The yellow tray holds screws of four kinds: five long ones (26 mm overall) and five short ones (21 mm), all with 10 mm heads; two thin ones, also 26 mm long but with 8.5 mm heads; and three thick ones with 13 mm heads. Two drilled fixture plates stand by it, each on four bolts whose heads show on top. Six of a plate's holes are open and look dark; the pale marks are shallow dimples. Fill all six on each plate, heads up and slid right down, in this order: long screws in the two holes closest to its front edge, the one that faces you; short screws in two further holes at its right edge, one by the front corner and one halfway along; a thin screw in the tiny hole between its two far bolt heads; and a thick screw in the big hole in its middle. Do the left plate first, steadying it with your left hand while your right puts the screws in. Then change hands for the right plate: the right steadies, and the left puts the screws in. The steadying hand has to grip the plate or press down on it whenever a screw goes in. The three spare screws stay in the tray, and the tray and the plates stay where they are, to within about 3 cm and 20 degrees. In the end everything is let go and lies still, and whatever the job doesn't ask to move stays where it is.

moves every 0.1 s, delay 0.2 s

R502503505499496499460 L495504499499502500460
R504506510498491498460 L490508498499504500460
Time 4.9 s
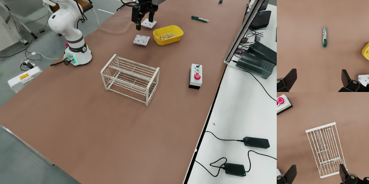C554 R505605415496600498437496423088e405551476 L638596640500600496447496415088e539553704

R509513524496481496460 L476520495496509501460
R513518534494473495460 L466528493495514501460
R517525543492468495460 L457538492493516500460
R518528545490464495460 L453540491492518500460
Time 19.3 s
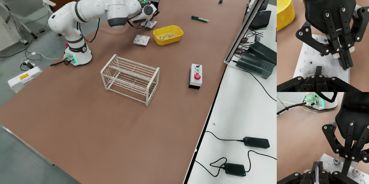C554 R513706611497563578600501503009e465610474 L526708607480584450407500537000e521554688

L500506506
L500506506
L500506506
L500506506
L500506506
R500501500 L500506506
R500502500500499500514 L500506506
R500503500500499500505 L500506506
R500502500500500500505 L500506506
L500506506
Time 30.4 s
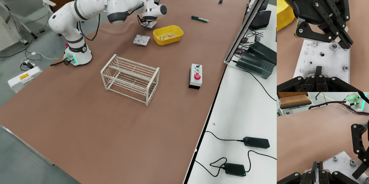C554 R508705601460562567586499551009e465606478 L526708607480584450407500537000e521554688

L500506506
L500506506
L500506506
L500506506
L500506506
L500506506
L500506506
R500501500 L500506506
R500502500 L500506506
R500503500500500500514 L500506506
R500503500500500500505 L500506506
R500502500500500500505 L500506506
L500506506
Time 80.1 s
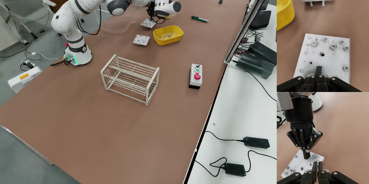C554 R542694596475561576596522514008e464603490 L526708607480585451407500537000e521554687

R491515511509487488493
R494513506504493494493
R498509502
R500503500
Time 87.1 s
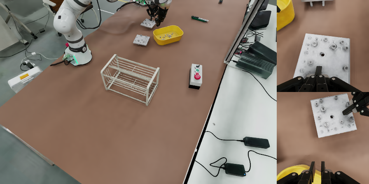C554 R542697566494600506557499582017e454585499 L526708607480585451407500537000e521554687

R514510461483480477500
R511512471489485484500
R507515481494491489500
R505510494498496495500
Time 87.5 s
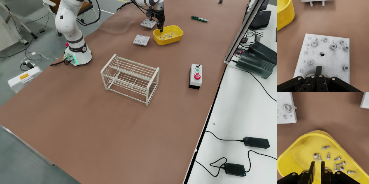C554 R547702548527595483530509595017e447577502 L526708607480585451407500537000e521554687

R502506502
R501500506
R501498506
R501499505
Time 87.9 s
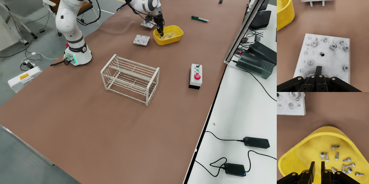C554 R548705545531593482527509596017e447577502 L526708607480585451407500537000e521554687

R501499505
R500500504
hold
hold
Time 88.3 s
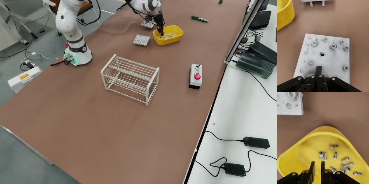C554 R548705547531593482527509596017e447577503 L526708607480585451407500537000e521554687

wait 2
R497509502500504500500
R494519503500508500500
R495520504500507499500
R498514502500504499500
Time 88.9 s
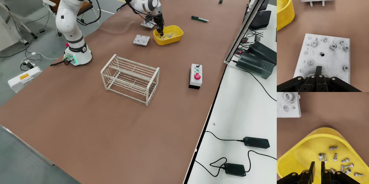C554 R547709547530593481533509594017e448578504 L526708607480585451407500537000e521554687

R500507499
R500508499
R501509500
R501508500
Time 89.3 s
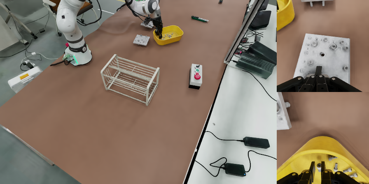C554 R546713548529593479537509593017e449581506 L526708607480585451407500537000e521554687

R502504500
R503500499
R505499498
R505500498
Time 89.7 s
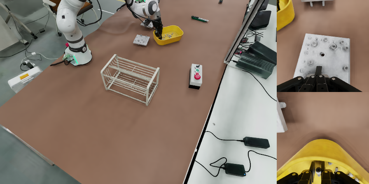C554 R546715547530593479537509593017e450583506 L526708607480585451407500537000e521554687

R504501499
R503500499
R501501499
hold
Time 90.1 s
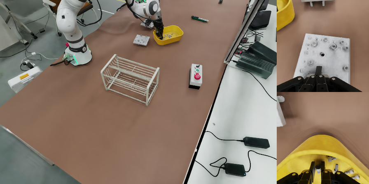C554 R548715547530593479537509593017e451583506 L526708607480585451407500537000e521554687

hold
hold
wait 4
R500500500500500500483
R500501500500500500483
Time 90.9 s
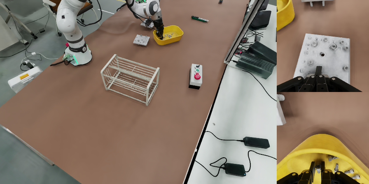C554 R548715547530593479537509593017e451583506 L526708607480585451407500537000e521554687

R500501500500500500486
R500500500500500500488
R499494500500500500488
R499488500500500500488
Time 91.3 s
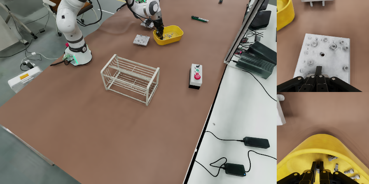C554 R548715547530593480537509593012e450582505 L526708607480585451407500537000e521554687

R496470505502502503490
R492456510505505507490
R484454521511511517490
R479462528515515525490
R477475535519517529490
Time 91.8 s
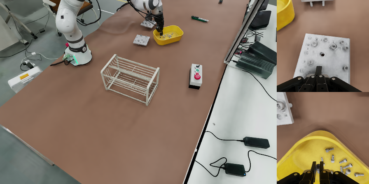C554 R544701551518597485545505589012e449580502 L526708607480585451407500537000e521554687

R477483536520519529490
R475492539523521528490
R476494540525522525490
R475498540527522521490
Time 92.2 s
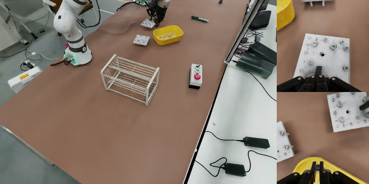C554 R534694566475595517568504574012e454584495 L526708607480585451407500537000e521554687

R473501540529522518490
R475507538528520514490
R477510533527518511490
R483511527520513508490
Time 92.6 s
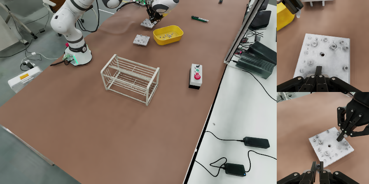C554 R524695582464569563587501549012e459592484 L526708607480585451407500537000e521554687

R487512521514509506490
R494507512506504503490
R497504506
hold
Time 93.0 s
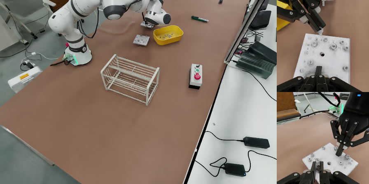C554 R518700591469549581593501536012e462599475 L526708607480585451407500537000e521554687

hold
hold
hold
hold
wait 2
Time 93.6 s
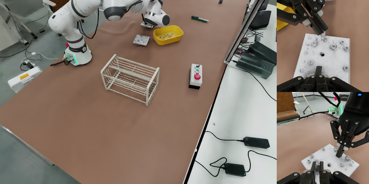C554 R518700591469549581593500536012e462600475 L526708607480585451407500537000e521554687

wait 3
R502502506 L500502501
R505503512 L500502502
R508504519 L500503503
R509505519 L500504504
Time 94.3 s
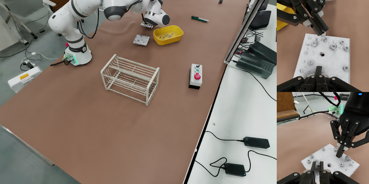C554 R518700593469550581593500536012e463600477 L526708607480585451407500537000e521554687

R508504514 L500505505
R506504508 L500506506
R503504502 L500506506
R501504498 L500506506
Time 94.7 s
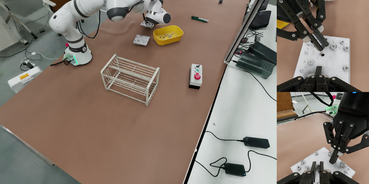C554 R521702599469550581593500536012e464604481 L526708607480584450407500537000e521554687

R499503499 L500506506
R497501501 L500506506
R499501501 L500506506
R504501499 L500506506
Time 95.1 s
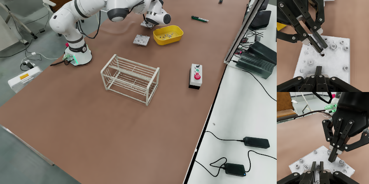C554 R521703599469550581593501536012e465605481 L526708607480584450407500537000e521554687

R502501500 L500506506
R498502502 L500506506
R499502502 L500506506
R504502499 L500506506
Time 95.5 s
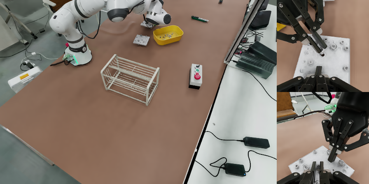C554 R521703599468550581593501536012e465605481 L526708607480584450407500537000e521554687

R502502500 L500506506
R498503502 L500506506
R499503502 L500506506
R503503499 L500506506
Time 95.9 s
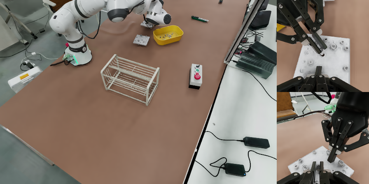C554 R521703600469550581593501536012e465605481 L526708607480584450407500537000e521554687

R502503499 L500506506
R500502500 L500506506
L500506506
L500506506
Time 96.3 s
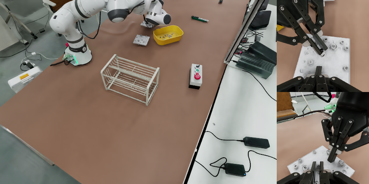C554 R522704600469550581593501536012e465606482 L526708607480584450407500537000e521554687

L500506506
L500506506
L500506506
L500506506
L500506506
L500506506
L500506506
L500506506
L500506506
L500506506
L500506506
R500501500 L500506506
L500506506
R500503500500500500514 L500506506
R500503500500500500506 L500506506
R500502500500500500506 L500506506
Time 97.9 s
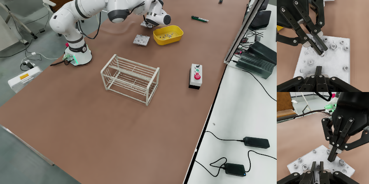C554 R522705600469550581593500536012e465607482 L526708607480584450407500537000e521554687

L500506506
L500506506
L500506506
L500503503
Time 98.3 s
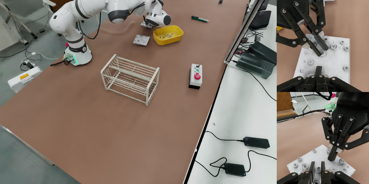C554 R522705600469549581593501536017e465607482 L526708607480584450407500537000e521554687

L500501500
hold
hold
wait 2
R500495494
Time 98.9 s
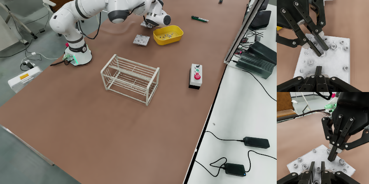C554 R521705600468550581593501536017e465606481 L526708607480585451407500537000e521554687

R501490489
R498485471497504506500 L502495501500501501500
R494483459495509512500 L505489502
R491486455490517523500 L515480494495505507500
R491489461486524533500 L522474485491510513500
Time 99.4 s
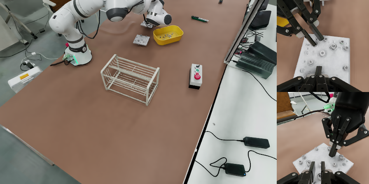C554 R522701589470551581595510529017e462600478 L527707608479585452408499538000e522554689

R492494470485527536483 L530479479495514516514
R495497486492515520483 L520490487500510509514
R495498485492515520486 L517491478502513510510
R496498481489524532495 L519491474508518509500
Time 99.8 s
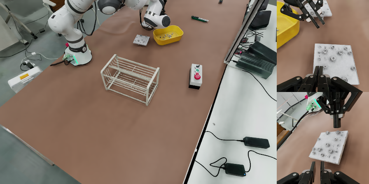C554 R519697576474553580585552494005e456588473 L538699601457575451416486553013e529554690

R496497483492515519500 L527492480508513506500
R494495485493515519500 L527494478512513502500
R495499483490525532500 L517495474521516495500
R494499474488529536500 L538493463531517488500
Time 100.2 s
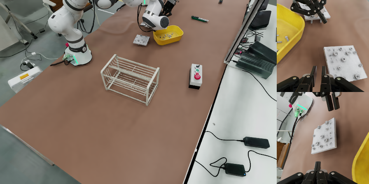C554 R518696570476555580555576465000e452582474 L544697594441575470431473567014e537561679

R494495476489529535500 L539496463532510478500
R493497480489529535500 L531500469531506471500
R493499479490529535500 L528501468527501463500
R494499479491529535500 L531502469525497461500
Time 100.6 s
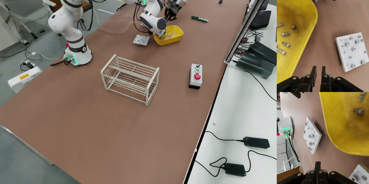C554 R516696559482557580487579440000e447576475 L558697581465592518432462563014e536574662

R494498479492530535500 L530508471518495461500
R494498480492530535500 L526510474513494463500
R494499480493530535500 L518514479506495475500
R494498480494530535500 L512516485503497486500
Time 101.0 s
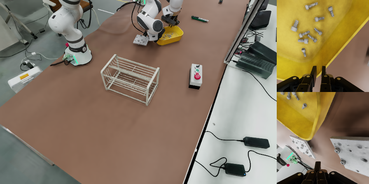C554 R514695549488560579426547453000e442570477 L570702570516588545414490550014e528592646

R494499480495531535500 L510510492500498495500
R494499481495531534500 L504504495
R494499481495530534500 L498498496
R493499481496531535500 L498497496
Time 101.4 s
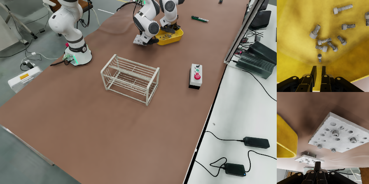C554 R513695540493561579400496494000e437566478 L574708567526583549412499548014e525604640

R494499481497531535500 L499498497
R494500480498531534500 L499498497
R494500481498532534500 L499498497
R494500481499532534500 L498497497
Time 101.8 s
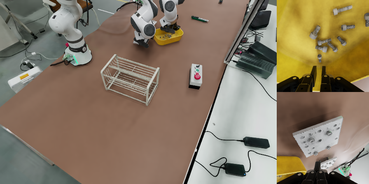C554 R511694532498563578424448540000e433563479 L574708567526583549412500548014e525604640

R493500482499529531500 L498498498
R495501482500527529500
R495501485500522523500
R495501488500516517500
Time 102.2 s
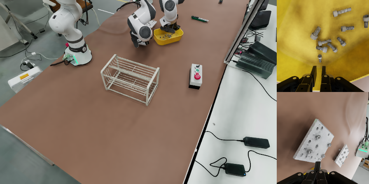C554 R509695523503564577481425563000e429561479 L573708567526584548412500548014e525604640

R496502493500509509500
R497503495500504504500
R499503498
hold
